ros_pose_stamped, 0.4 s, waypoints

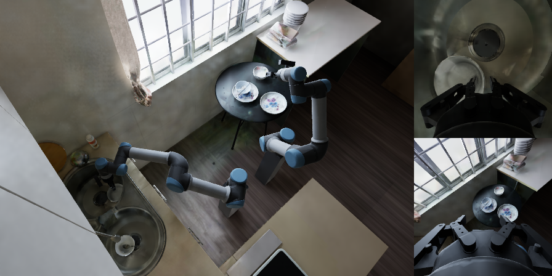R 245 -205 647, 61 -24 -75, -58 -78 -22, 85. L 554 954 49, -17 14 -98, 99 -1 -17, 34. Camera -342 863 1886, 36 -33 -87, -65 -76 2
right_pose: {position: {x: 0.2452, y: -0.2050, z: 0.6466}, orientation: {x: 0.875, y: -0.330, z: 0.353, w: 0.006}}
right_gripper: {position: 0.0849}
left_pose: {position: {x: 0.5541, y: 0.9538, z: 0.0486}, orientation: {x: -0.711, y: -0.695, z: 0.012, w: 0.108}}
left_gripper: {position: 0.0339}

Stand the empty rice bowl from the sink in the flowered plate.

right_pose: {position: {x: 0.2455, y: -0.2051, z: 0.6464}, orientation: {x: 0.876, y: -0.330, z: 0.352, w: 0.006}}
left_pose: {position: {x: 0.5541, y: 0.9540, z: 0.0489}, orientation: {x: -0.712, y: -0.693, z: 0.012, w: 0.110}}
left_gripper: {position: 0.0000}
